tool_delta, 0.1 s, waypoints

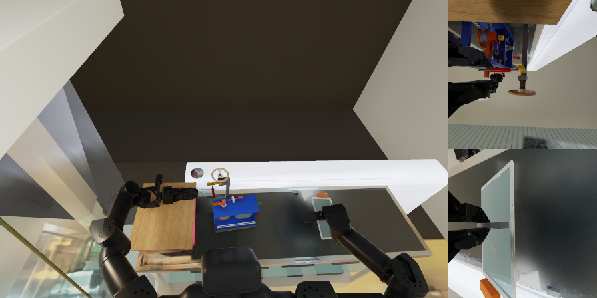R 581 1083 524, 41 86 29, -7 -29 96, 10. L -126 969 602, 99 5 13, 5 -100 3, 23. Camera 1179, 1 73 68, 100 -2 0

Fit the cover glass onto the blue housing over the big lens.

R504517476497514529490 L500500500500500502501
